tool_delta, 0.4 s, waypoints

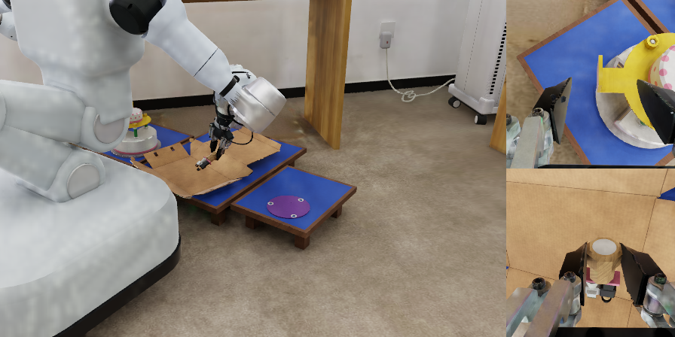R -124 762 1571, -22 95 21, 65 31 -69, 28. L -509 679 1920, 59 78 20, 33 -1 -94, 58. Camera 959, 0 46 89, 100 0 0

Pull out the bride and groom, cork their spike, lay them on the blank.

R498505511495497498489 L496498500500499500501
